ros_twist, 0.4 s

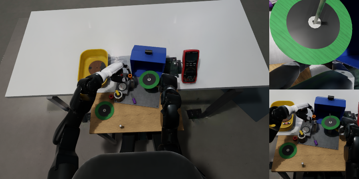R 531 -115 56, 25 29 -92, 95 -24 18, 0, tips -6 97 165, -6 127 173, -16 96 119, -34 97 119, -51 98 109. L 537 35 148, -9 -69 -72, 98 -20 7, 17, tips -13 97 169, -14 141 176, 1 103 122, 22 107 121, 38 109 117. Camera 154 -11 853, 40 3 -91, -2 -100 -5

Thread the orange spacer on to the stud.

right_twist: {linear: {x: 0.000, y: 0.000, z: 0.000}, angular: {x: 0.00, y: 0.00, z: 0.00}}
right_gripper: {position: 0.000}
right_thumb: {thumb_x: 0.000, thumb_y: 0.000, thumb_z: 0.000}
right_index: {index_x: 0.000, index_y: 0.000, index_z: 0.000}
right_middle: {middle_x: 0.000, middle_y: 0.000, middle_z: 0.000}
right_ring: {ring_x: 0.000, ring_y: 0.000, ring_z: 0.000}
right_little: {little_x: 0.000, little_y: 0.000, little_z: 0.000}
left_twist: {linear: {x: -0.011, y: -0.127, z: 0.135}, angular: {x: -0.17, y: 0.15, z: 0.02}}
left_gripper: {position: 0.000}
left_thumb: {thumb_x: 0.000, thumb_y: 0.000, thumb_z: 0.000}
left_index: {index_x: 0.000, index_y: 0.000, index_z: 0.000}
left_middle: {middle_x: 0.000, middle_y: 0.000, middle_z: 0.000}
left_ring: {ring_x: 0.000, ring_y: 0.000, ring_z: 0.000}
left_little: {little_x: 0.000, little_y: 0.000, little_z: 0.000}
